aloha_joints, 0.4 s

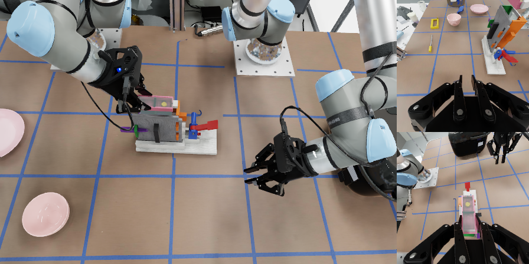R joints 94 -91 108 -102 -59 277, 429 -74 254, -12 50 -86, 99 -5 -16, 36. L joints -77 -111 -97 -73 52 108, 610 203 171, -2 -64 -77, -100 4 0, 27. Camera 826 17 823, -47 7 -88, 2 100 7
[-1.345, -1.937, -1.690, -1.279, 0.902, 1.890, 0.31, 1.638, -1.582, 1.884, -1.774, -1.028, 4.840, 0.41]

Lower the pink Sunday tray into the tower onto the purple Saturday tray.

[-1.345, -1.937, -1.690, -1.278, 0.902, 1.890, 0.32, 1.629, -1.588, 1.930, -1.801, -1.029, 4.829, 0.00]
